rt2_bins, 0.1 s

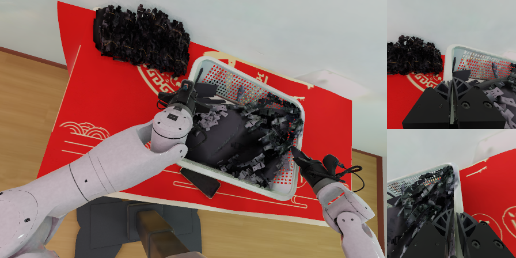R 339 -407 233, 73 -7 -68, -35 -89 -28, 3. L 544 -31 236, 67 -44 -60, -33 -90 29, 3. Camera 310 197 877, 16 -33 -93, -6 -94 33

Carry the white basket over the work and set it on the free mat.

0 129 131 128 128 128 128 255 128 132 128 128 128 128 255
